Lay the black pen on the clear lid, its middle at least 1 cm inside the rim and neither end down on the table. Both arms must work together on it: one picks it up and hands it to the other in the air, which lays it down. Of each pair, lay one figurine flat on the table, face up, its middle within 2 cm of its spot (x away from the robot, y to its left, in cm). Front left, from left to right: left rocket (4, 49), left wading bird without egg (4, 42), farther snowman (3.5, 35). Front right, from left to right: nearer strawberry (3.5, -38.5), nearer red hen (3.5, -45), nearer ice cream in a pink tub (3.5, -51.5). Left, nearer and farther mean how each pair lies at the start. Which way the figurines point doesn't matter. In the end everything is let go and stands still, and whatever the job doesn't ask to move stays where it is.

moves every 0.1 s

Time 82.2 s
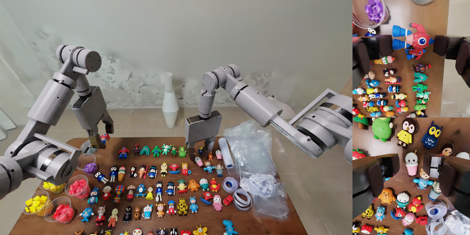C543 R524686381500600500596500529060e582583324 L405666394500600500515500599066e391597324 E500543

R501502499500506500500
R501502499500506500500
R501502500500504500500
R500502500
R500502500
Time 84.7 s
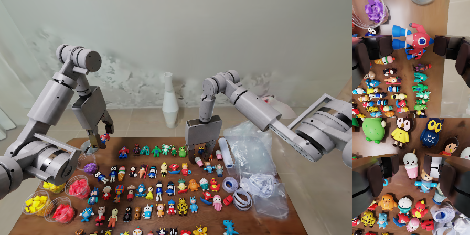C543 R524691381500600500598500521061e582586323 L405666394500600500515500599066e391597324 E500543

R500502500
R500502500
R500502500
R500502499
R500503500
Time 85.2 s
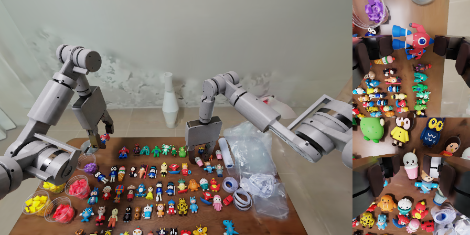C543 R524693381500600500598500521061e582587323 L405666394500600500515500599066e391597324 E500543

R500503500
R500502500
R500502500
R500502500
R500502500500500500505
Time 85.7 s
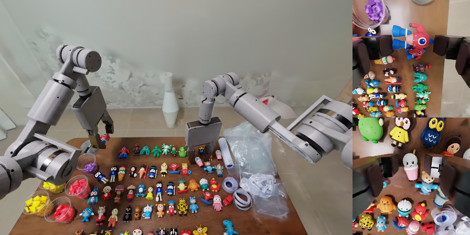C543 R525694381500600500598500521063e582587323 L405666394500600500515500599066e391597324 E500543

R500502500
R500502500
hold
R500501500500500500505
R500501500
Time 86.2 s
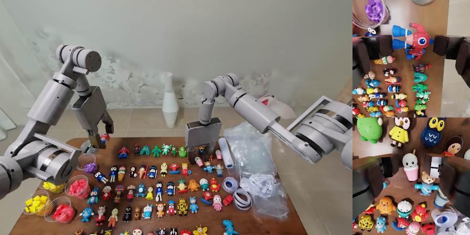C543 R525695381500600500598500521061e582588322 L405666394500600500515500599066e391597324 E500543

R500502500
hold
R500501500
R500501500
R500502500
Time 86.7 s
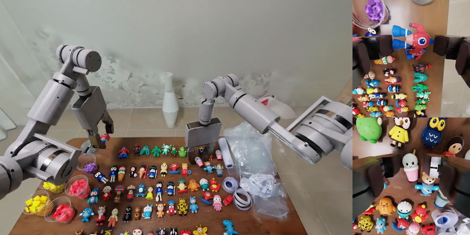C543 R525695381500600500598500521061e582588322 L405666394500600500515500599066e391597324 E500543

hold
R500501500
R500501500
R500502500
hold
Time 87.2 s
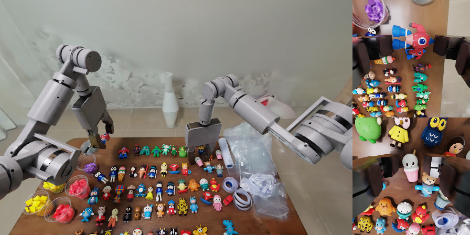C543 R524696381500600500598500521062e582588322 L405666394500600500515500599066e391597324 E500543

R500501500
R500502500
R500502500
R500502500
R501505497
R500500500
R500500500
R500499500
R501499500
R500499500
R499499500500500500472
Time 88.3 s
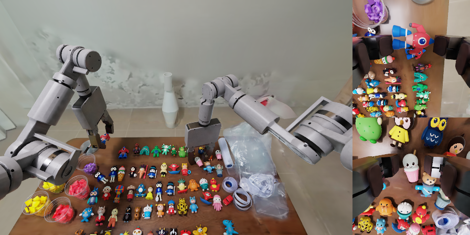C543 R524696381500600500598500521049e582588322 L405666394500600500515500599066e391597324 E500543

R499500500500500500472
R500500500500500500506
hold
R500500500500500500505
R499500500500500500506
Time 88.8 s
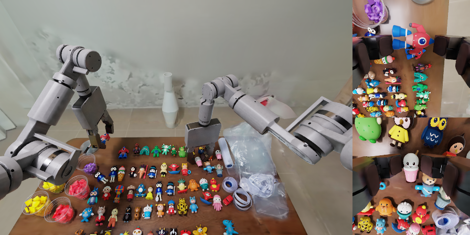C543 R524696381500600500598500521031e582588322 L405666394500600500515500599066e391597324 E500543

hold
hold
R501500500500500500506
hold
hold
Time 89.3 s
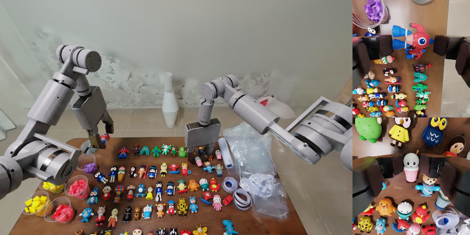C543 R524696381500600500598500521033e582588322 L405666394500600500515500599066e391597324 E500543

hold
R500495500
R500490500
R500482500
R500474501
R500471501
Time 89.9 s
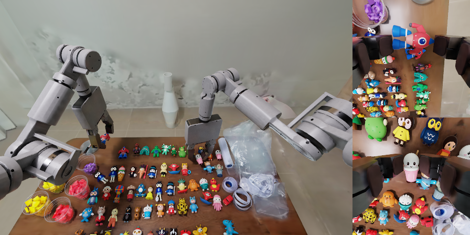C543 R524688380500600499598500522033e582585323 L405666394500600500515500599066e391597324 E500543

R500471501
R500471502
R500471502
R500483501
R500495501
